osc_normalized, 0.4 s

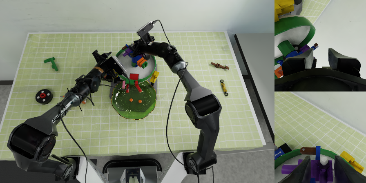R 534 -21 227, 60 57 -56, 69 -72 1, 30. L 465 83 226, 85 -34 -40, 52 59 62, 29. Camera -3 1 868, 41 -4 -91, -4 -100 3

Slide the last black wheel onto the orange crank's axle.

[-0.062, -0.065, 0.060, 0.000, 0.000, 0.000, 0.39, -0.047, 0.275, 0.067, -0.103, 0.030, 0.157, 0.42]
